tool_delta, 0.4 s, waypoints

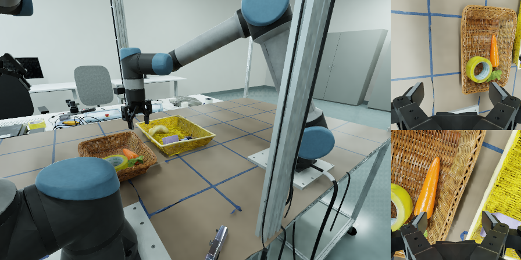R -241 283 752, 0 100 0, 57 0 82, 73. L -538 113 541, 30 93 20, 77 -36 53, 85. Camera 440, 0 38 93, 100 0 0

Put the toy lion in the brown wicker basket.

R474651543500500495500 L500500500500500500501
